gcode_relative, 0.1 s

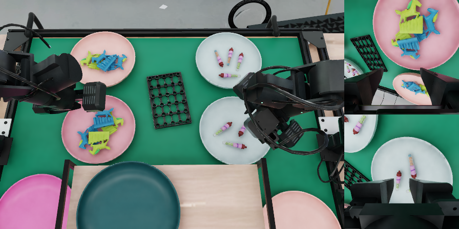R 54 -218 92, 19 28 -94, -68 -66 -33, 25. L 77 187 110, 21 -39 -90, 12 92 -37, 68. Camera -220 -14 749, 39 -1 -92, -1 -100 0

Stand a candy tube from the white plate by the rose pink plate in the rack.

T1 G91 G1 X-0.3 Y0.6 Z-4.2 A-3.1 B-0.7 C1.1 S24.5
T2 G91 G1 X0.2 Y-1.0 Z-4.3 A1.8 B2.5 C1.5 S67.7
